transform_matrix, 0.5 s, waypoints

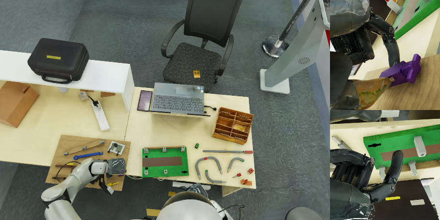R 218 -51 102, 22 64 -73, 73 39 56, 42, tips 26 104 128, 18 152 137, 2 107 74, -19 110 78, -39 109 74. L 340 300 19, 37 7 -93, -20 98 0, 15, tips 56 -118 110, 56 -141 128, 28 -105 68, 7 -114 72, -12 -119 68. Camera 74 43 1320, 46 1 -89, 5 -100 1
right matrix: -0.651 0.726 0.221 0.218 0.657 0.395 0.642 -0.051 0.379 0.563 -0.734 0.102; gripper: 0.042; thumb: 0.026 0.104 0.128; index: 0.018 0.152 0.137; middle: 0.002 0.107 0.074; ring: -0.019 0.110 0.078; little: -0.039 0.109 0.074
left matrix: -0.909 -0.197 0.368 0.340 -0.182 0.980 0.074 0.300 -0.375 0.000 -0.927 0.019; gripper: 0.015; thumb: 0.056 -0.118 0.110; index: 0.056 -0.141 0.128; middle: 0.028 -0.105 0.068; ring: 0.007 -0.114 0.072; little: -0.012 -0.119 0.068

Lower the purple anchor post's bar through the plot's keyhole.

right matrix: -0.651 0.726 0.221 0.218 0.658 0.394 0.642 -0.051 0.379 0.563 -0.734 0.102; gripper: 0.040; thumb: 0.026 0.104 0.129; index: 0.018 0.153 0.137
left matrix: -0.909 -0.197 0.368 0.340 -0.183 0.980 0.074 0.300 -0.375 0.000 -0.927 0.064; gripper: 0.000
